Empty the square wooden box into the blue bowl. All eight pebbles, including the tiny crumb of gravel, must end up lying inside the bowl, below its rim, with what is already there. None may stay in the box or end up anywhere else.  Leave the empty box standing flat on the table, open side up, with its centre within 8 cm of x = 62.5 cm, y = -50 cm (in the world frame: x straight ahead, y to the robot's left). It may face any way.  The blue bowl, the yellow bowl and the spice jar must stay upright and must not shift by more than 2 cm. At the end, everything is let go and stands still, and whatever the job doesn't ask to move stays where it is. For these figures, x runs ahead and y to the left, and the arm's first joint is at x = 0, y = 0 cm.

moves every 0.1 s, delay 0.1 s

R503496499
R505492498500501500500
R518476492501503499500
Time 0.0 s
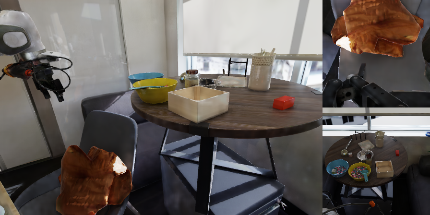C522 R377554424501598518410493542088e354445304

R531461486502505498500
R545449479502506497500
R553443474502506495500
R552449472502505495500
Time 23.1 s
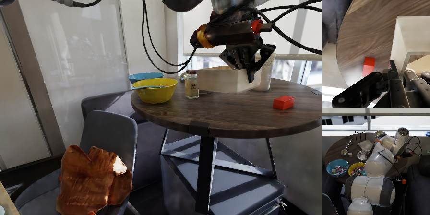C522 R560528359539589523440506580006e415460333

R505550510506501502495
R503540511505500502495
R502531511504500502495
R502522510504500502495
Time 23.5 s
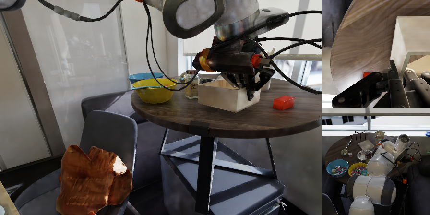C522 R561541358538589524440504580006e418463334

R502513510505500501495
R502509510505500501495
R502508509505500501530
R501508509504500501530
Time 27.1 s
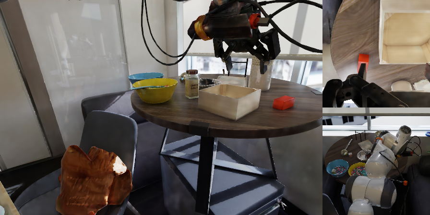C522 R558522361537589528440500580088e414459332

hold
hold
hold
hold
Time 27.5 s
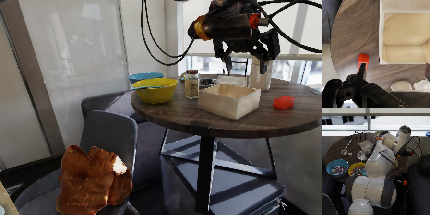C522 R557522361537589528440500580088e414459332

hold
hold
hold
hold
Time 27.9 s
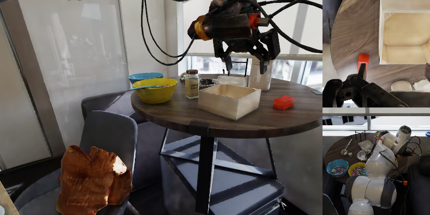C522 R557522361537589528440500580088e414459332

done
